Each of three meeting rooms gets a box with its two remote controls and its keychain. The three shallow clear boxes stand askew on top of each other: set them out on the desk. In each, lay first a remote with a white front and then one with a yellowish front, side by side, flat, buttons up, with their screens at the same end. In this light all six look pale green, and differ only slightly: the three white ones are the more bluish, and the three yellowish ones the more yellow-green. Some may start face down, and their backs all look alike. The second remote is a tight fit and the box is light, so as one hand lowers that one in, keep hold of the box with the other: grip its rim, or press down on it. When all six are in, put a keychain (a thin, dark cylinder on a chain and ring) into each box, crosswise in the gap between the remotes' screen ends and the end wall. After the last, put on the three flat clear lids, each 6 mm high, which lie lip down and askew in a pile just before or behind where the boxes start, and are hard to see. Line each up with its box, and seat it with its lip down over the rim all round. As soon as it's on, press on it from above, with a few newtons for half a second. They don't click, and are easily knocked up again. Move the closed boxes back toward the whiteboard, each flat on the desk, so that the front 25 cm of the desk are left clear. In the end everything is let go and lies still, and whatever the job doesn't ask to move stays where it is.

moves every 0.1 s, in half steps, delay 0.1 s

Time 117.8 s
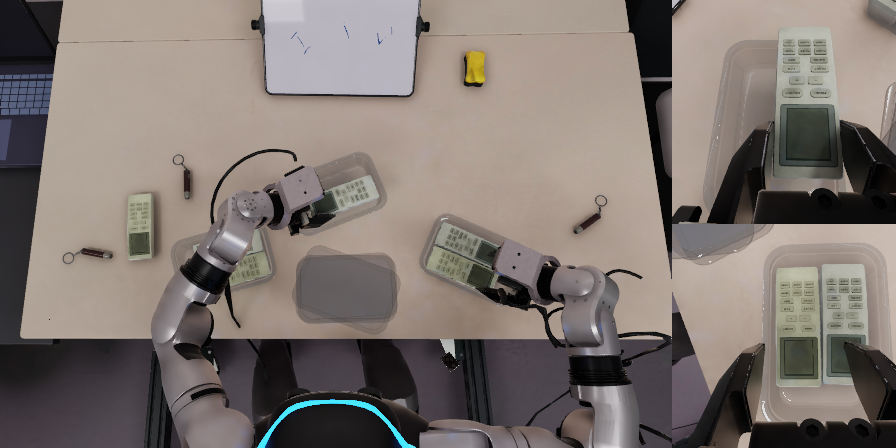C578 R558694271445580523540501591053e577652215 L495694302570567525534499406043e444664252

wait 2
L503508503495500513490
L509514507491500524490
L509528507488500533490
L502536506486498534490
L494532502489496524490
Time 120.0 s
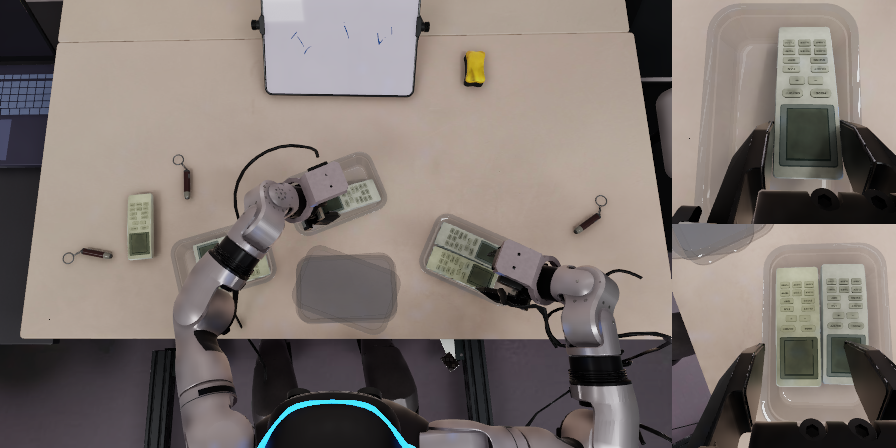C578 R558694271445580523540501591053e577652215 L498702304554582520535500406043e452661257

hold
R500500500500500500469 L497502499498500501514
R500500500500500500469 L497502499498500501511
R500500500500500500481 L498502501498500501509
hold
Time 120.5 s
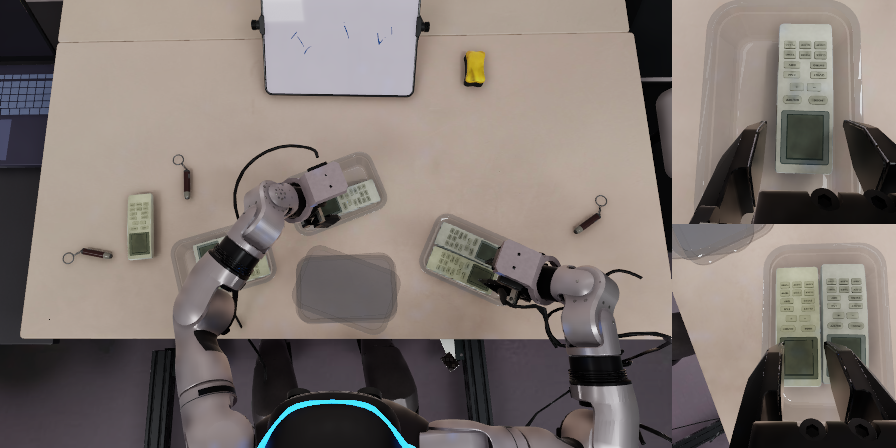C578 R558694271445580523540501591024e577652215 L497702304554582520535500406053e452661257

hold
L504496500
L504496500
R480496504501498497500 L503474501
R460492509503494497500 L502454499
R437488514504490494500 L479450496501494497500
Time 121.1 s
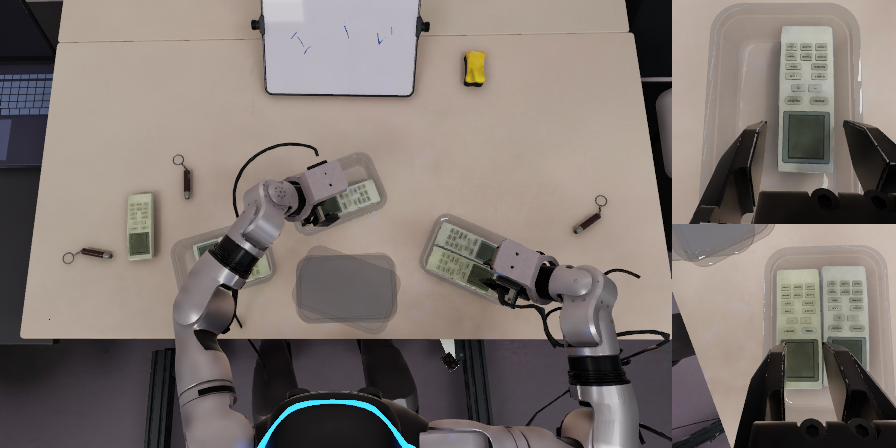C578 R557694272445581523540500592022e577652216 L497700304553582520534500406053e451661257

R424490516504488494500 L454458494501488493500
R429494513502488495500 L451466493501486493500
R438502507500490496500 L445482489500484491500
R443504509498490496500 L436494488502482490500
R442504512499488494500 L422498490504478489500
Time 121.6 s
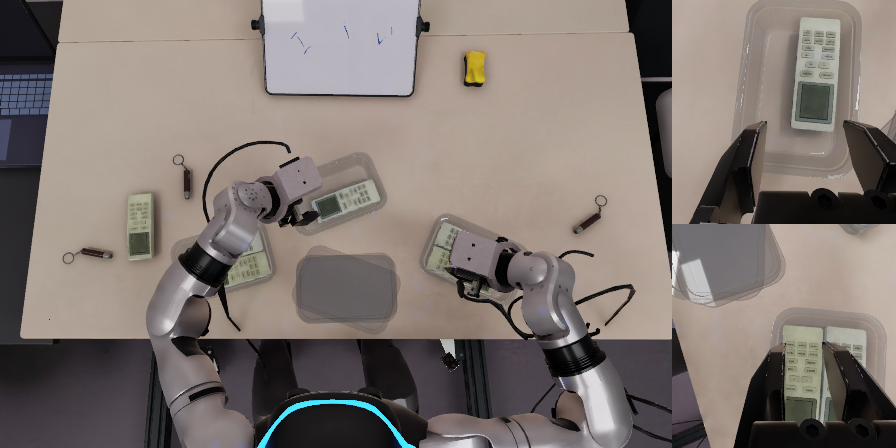C578 R542690276446582522531495595022e576653223 L486693303552581526543501410053e443658254

R462506508499492494500 L451494493504486489500
R468510507499492494500 L451494493505484491500
R464510511499488494500 L440498491505480491500
R454506520502486495500 L421502488507474491500
R470510511499490494500 L447496494507482491500
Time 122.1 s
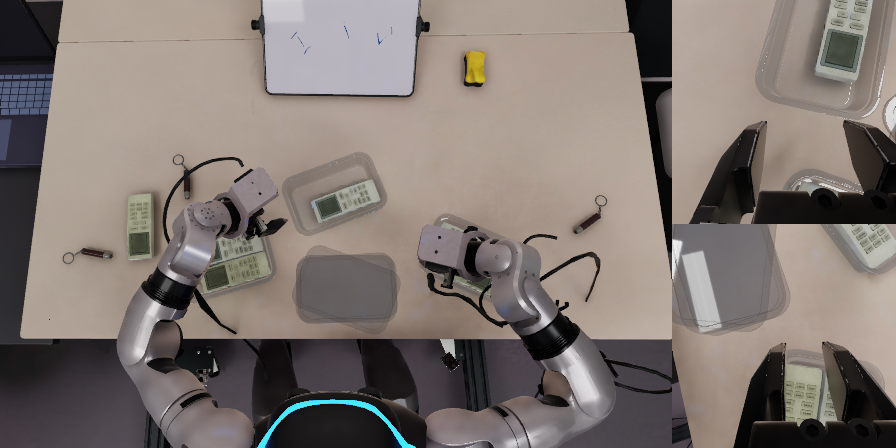C578 R532690279447583519523492597022e574654231 L471695301551579535556500417053e433661245

R475510513499490494500 L448496492507480491500
R469508518502486495500 L437496490508474492500
R460506524502484495500 L421502484506470493500
R465508524502482495500 L424496485508468492500
R465510526502480495500 L421494484510466493500
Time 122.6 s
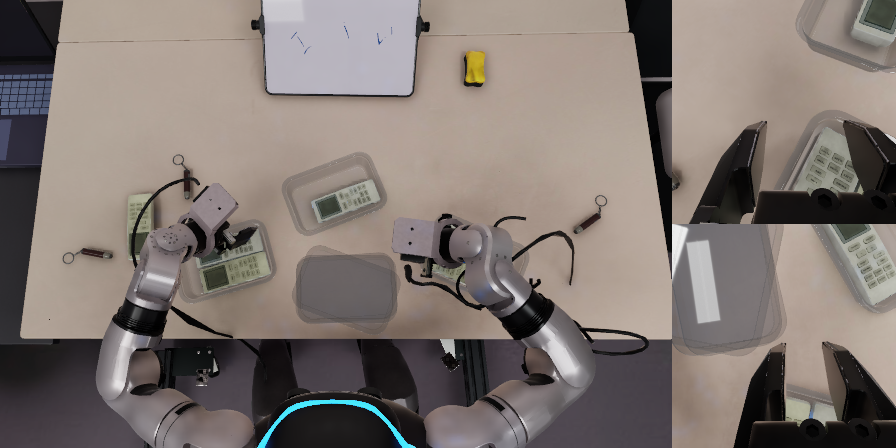C578 R524691283448584514513491599022e569656239 L457697297547575546570500429053e426663234

R473508523502482495500 L431492486508470494500
R472508525503482497500 L431490486508468494500
R470508526503478497500 L426490484509462496500
R475506522504482498500 L436492484506468498500
R477506523504480498500 L435486487507468497500
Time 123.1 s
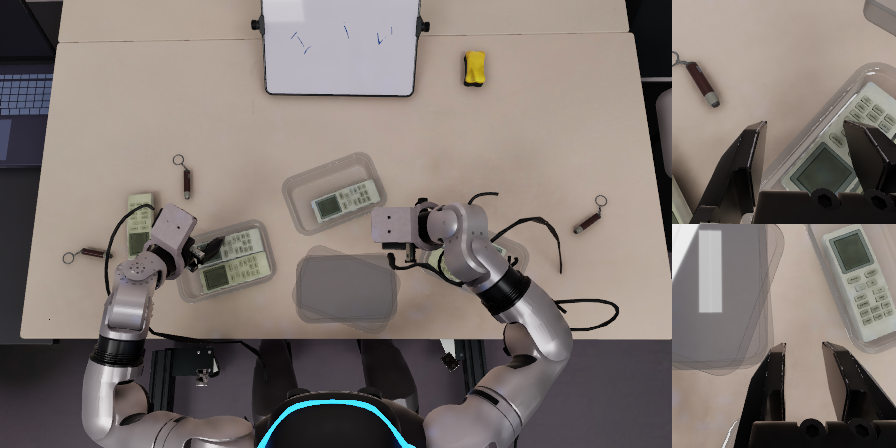C578 R518693288447585508499490600022e564657246 L442698293537572559586499448053e423664223

R474504526504478500500 L426490480506462498500
R478502525504482500500 L437494481504470498500
R479504522504480500500 L437490481506468498500
R476504526503476503500 L429492476504462498500e505514465
R478500520505480502500e477484523 L442496477502470499500e505514472
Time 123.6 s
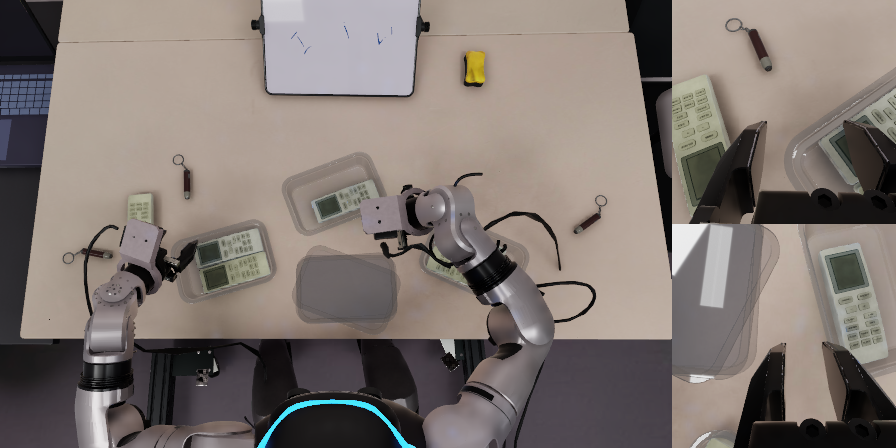C578 R513695292445584501486489598022e559657251 L429698289523569568595499469053e422665215

R485500520505484502500e480482520 L445492478503472501500
R481500512502482504500 L440494476500470504500
R479500516502482506500 L441496473499468503500
R485498511502486504500 L460496483499480503500
R486496508503488503500 L469500483500484500500
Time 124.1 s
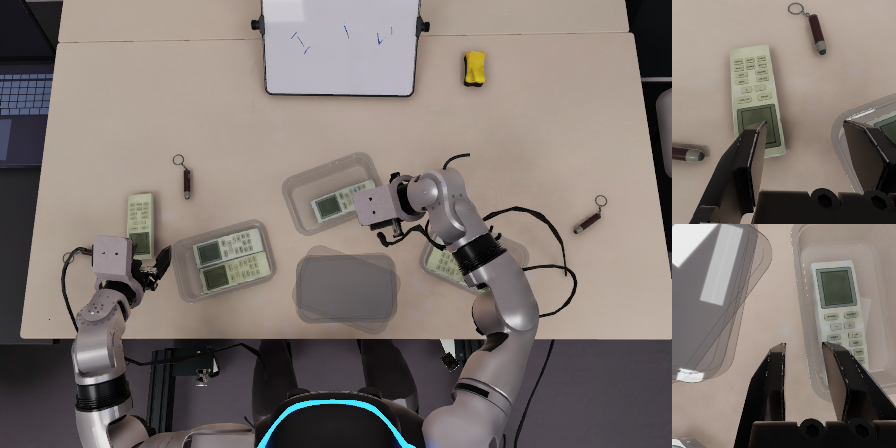C578 R510696296443582496475487596022e553656255 L418696286508568573600499490053e423668211

R486494508503488501500 L471502482498484501500
R485494511503488501500 L467502479498482501500
R489494509504490500500 L472502481498486501500
R491496508504492500500 L475502483498488501500
R490494507504490500500 L478502484497488499500
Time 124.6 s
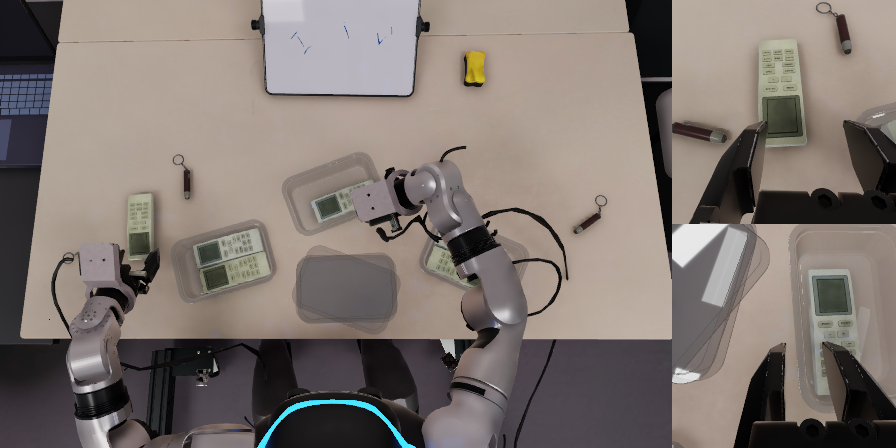C578 R509696298442581493470486594022e550655257 L413696284500567574600499500053e424669209

R488494507503490501500e485482511 L478502484497488499500
R488494507504490500500e485482511 L477504482496488500500
R488494503503494501500 L480504485496492502500
R492496501 L487506486496494502500
R490492502 L491506489
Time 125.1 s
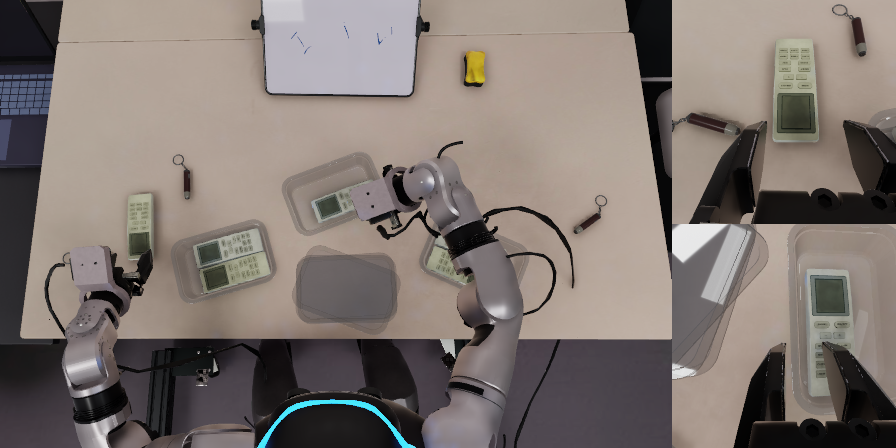C578 R509697299442581492466485593022e548654258 L410696283496567574600499506053e424669209

R490490502 L491504489
R490490502 L493504490
R492494501 L493504490
R494496501 L495502493
R496498502 L498500496
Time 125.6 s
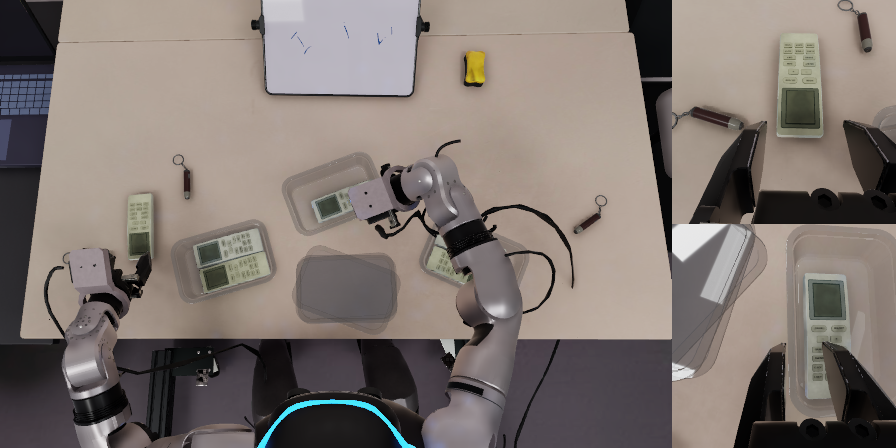C578 R508696299442581492465485592022e548653258 L409696282495568574600499508053e424669208

hold
hold
hold
hold
R496512495 L498514512500500500517
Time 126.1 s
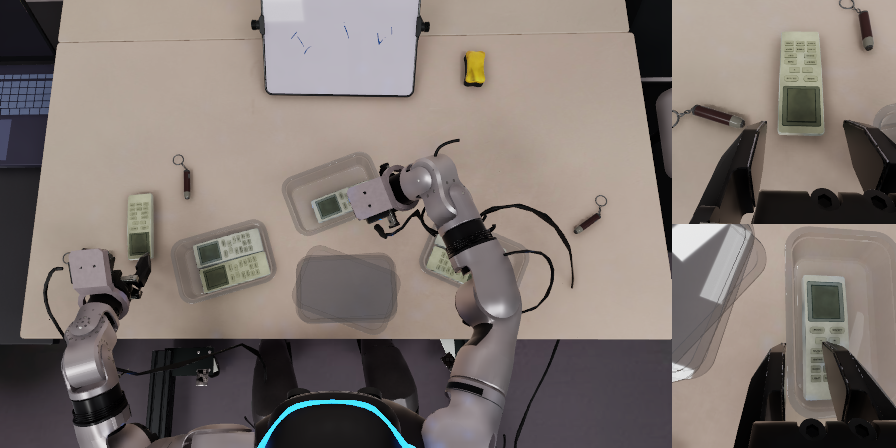C578 R507696299442581492465484592022e548653258 L409696281495568573600499508053e424669208

R492526492 L498526525500500500517
R494524492 L498526520500500500509
R499524494 L498530516
R503524497 L501530517
R503526497 L501528522
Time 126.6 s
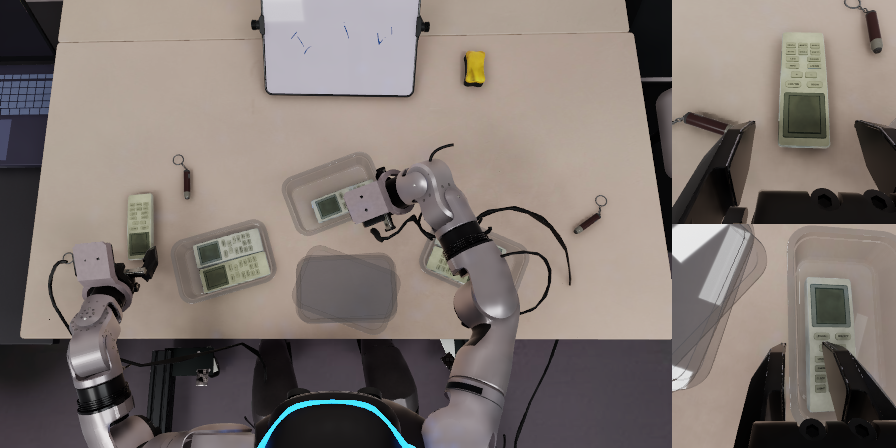C578 R506699298441580492465484592022e547655258 L409700285495567574600499508070e424670211

R504520498 L502520514
R506518498 L503518512
R506518498 L503516512
R506518498 L502516514
R506518498 L502516514
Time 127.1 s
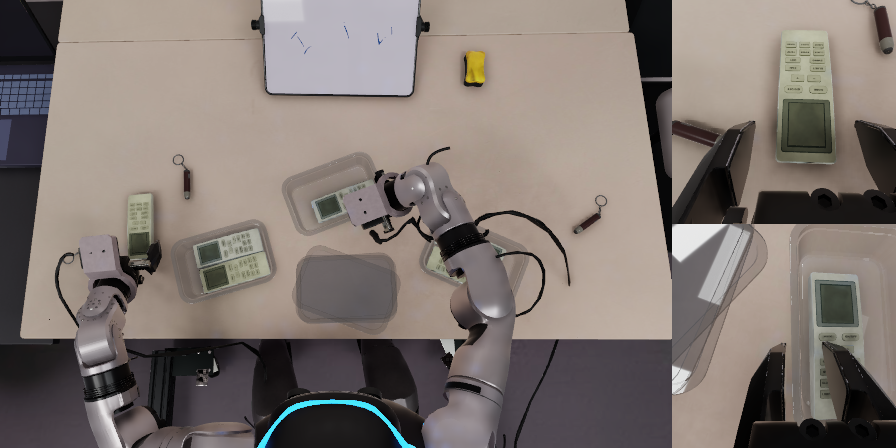C578 R506701298441580492465483592022e546656258 L409703288494568573600499509070e425671214

R506518498 L504518514
R506518498 L503516512
R506514498 L503512507
R506512498 L504508505
R505510496 L506504504
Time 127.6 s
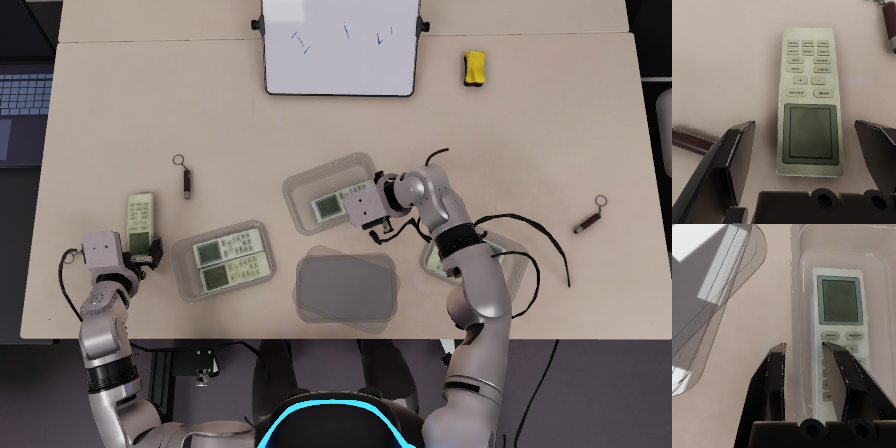C578 R506703298441580492465483592022e545657258 L408706290494568573600499509070e426672216

R505510496 L506502504
R505508496 L506502504
R506508498 L506502504
R506506498 L504500505
R504504498
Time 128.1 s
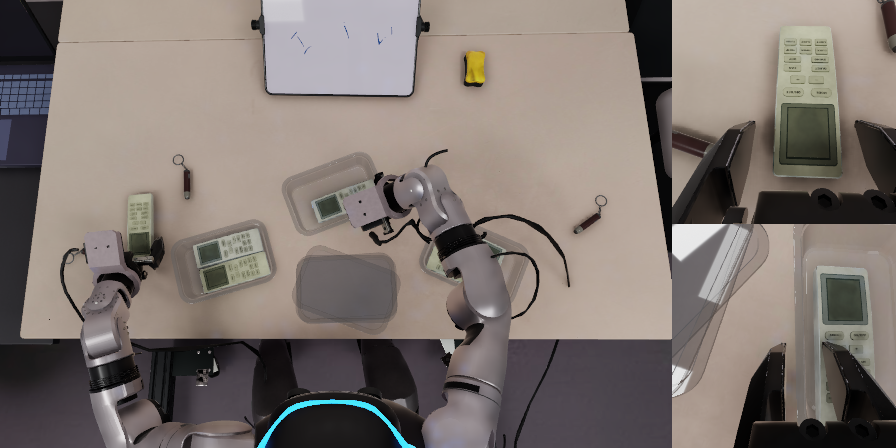C578 R506704298442581492465484592022e545657258 L409706290495568573600499508070e426672216

hold
hold
hold
R501500502500500500478 L500500500499502498460
R500500500500500500478 L500500500499502498460
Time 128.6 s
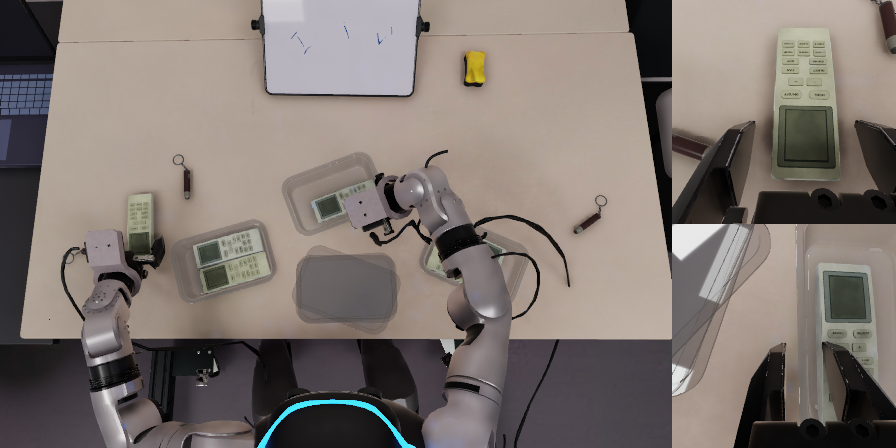C578 R506704298442581492465484592016e546657258 L409706290495568573600499508063e426672216

R500500500500500500491 L499500498500500500460
L497500499501500502460
L498498501501500502460
L500498500500500500460
L500478500
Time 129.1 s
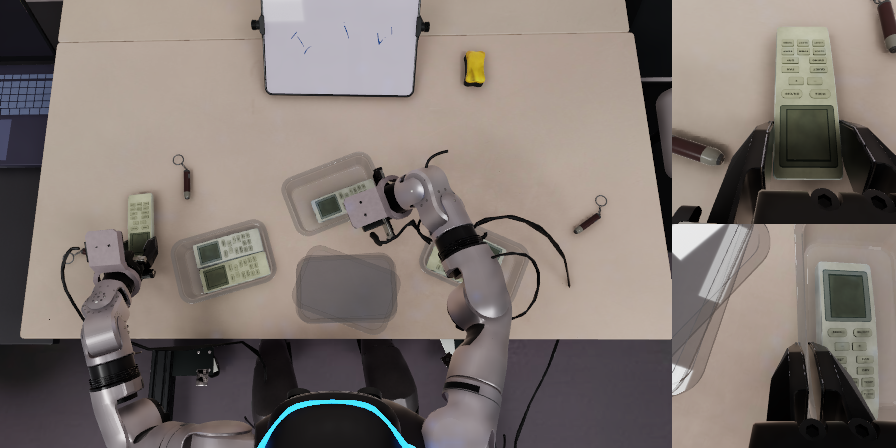C578 R506704298442581492465484592003e546657258 L409706290496568573600499507043e426672216

L500456500
L521440508502510499490
L547438517501522497490
L541456515501518497490
L553474516501524497490
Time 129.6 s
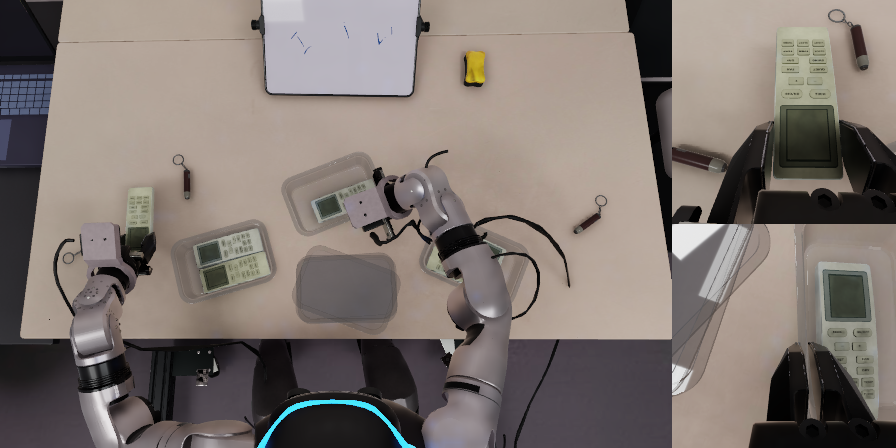C578 R506704298442581492465484592003e546657258 L412697292500568573600500500043e424668217

L567488519498530496490
L559488520499528498490
L561492519499528498490
L570496520499532498490
L558494518502528499490
